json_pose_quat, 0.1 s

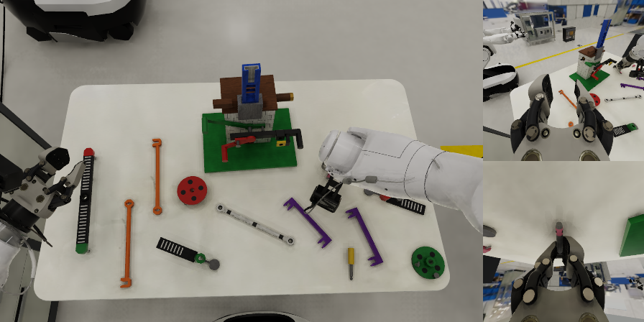R 536 -217 22, 29 -18 -94, 53 85 0, 9. L 469 356 281, 80 -59 -3, -59 -80 0, 41. Camera 186 53 897, 39 -2 -92, -6 -100 0
{"right": {"position": [0.536, -0.217, 0.022], "rotation": [0.167, 0.272, 0.946, -0.049], "gripper": 0.009}, "left": {"position": [0.469, 0.356, 0.281], "rotation": [0.216, 0.682, -0.226, 0.661], "gripper": 0.041}}

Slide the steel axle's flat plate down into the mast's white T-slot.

{"right": {"position": [0.538, -0.217, 0.048], "rotation": [0.169, 0.272, 0.946, -0.047], "gripper": 0.000}, "left": {"gripper": 0.040}}
